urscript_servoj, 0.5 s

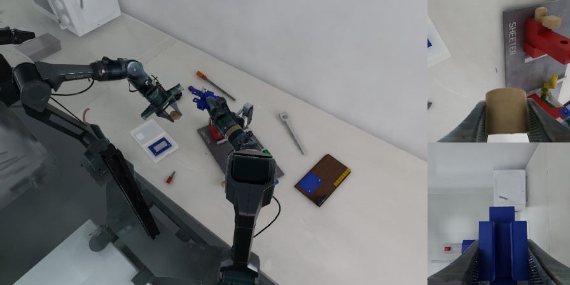R joints 33 112 -54 -45 -62 117, 323 81 224, 31 95 -1, 0 -1 -100, 34. L joints -8 69 -41 -28 47 -61, 240 177 169, 30 -42 -86, 84 -32 44, 32. Camera -153 -356 907, 44 39 -81, 67 -75 0
servoj([0.5821, 1.9470, -0.9358, -0.7852, -1.0820, 2.0436]) # right
rq_move(168) # right
servoj([-0.1350, 1.2021, -0.7239, -0.4850, 0.8184, -1.0626]) # left
rq_move(174) # left

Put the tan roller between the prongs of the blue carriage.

rq_move(255) # right
servoj([0.0659, 1.2237, -0.7876, -0.7043, 0.9877, -1.2004]) # left
rq_move(255) # left
